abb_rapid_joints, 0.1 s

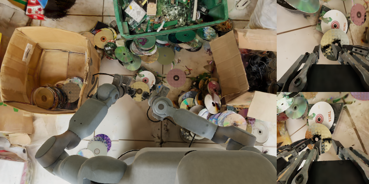R joints -47 77 -36 85 96 1 58, 355 93 61, 35 23 -91, -36 -86 -36, 36. L joints 55 -46 13 -87 -60 42 -3, 391 173 62, 25 -36 -90, -35 -90 26, 37. Camera 136 131 1347, 18 1 -98, 0 -100 -1
T_ROB_R: MoveAbsJ [-47.2,77.2,-36.3,84.5,95.5,1.5,57.9], vmax, fine, tool0;
T_ROB_R: g_MoveTo 36.2;
T_ROB_L: MoveAbsJ [54.6,-45.6,13.2,-87.3,-59.9,41.9,-2.8], vmax, fine, tool0;
T_ROB_L: g_MoveTo 37.0;

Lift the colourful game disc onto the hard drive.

T_ROB_R: MoveAbsJ [-47.0,77.2,-36.2,84.9,95.7,1.2,57.3], vmax, fine, tool0;
T_ROB_R: g_MoveTo 35.1;
T_ROB_L: MoveAbsJ [54.8,-45.9,13.8,-87.7,-59.9,41.8,-2.8], vmax, fine, tool0;
T_ROB_L: g_MoveTo 36.1;
